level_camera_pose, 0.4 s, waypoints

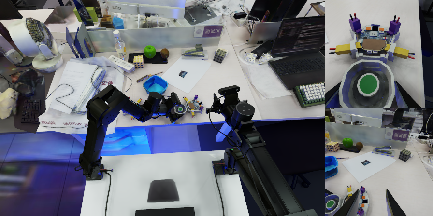R 234 629 446, -19 23 96, 98 -6 21, 36. L 74 813 481, 84 47 28, 32 0 -95, 62. Camera 830, -2 85 52, 100 2 0
R559657362481523596598494521036 L519703370584547528532500405062

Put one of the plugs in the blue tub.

R539670379474577559582485555035 L519701370580547536541500409021
